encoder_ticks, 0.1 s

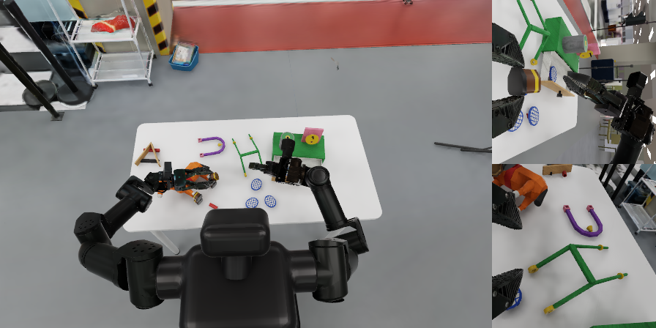R joints -21 -29 15 -102 -112 56 -52, 492 -76 143, 44 53 -72, 0 -81 -59, 52. L joints -41 55 -70 -78 52 -23 -51, 448 111 148, 16 -96 -22, -99 -16 -1, 35. Camera -96 -15 1280, 47 -2 -88, -3 -100 0
1808,1719,2221,892,773,2680,1459,52,1586,2669,1256,1158,2641,1782,1468,35

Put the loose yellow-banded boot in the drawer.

1818,1720,2212,890,764,2681,1478,52,1574,2621,1259,1198,2639,1772,1451,0
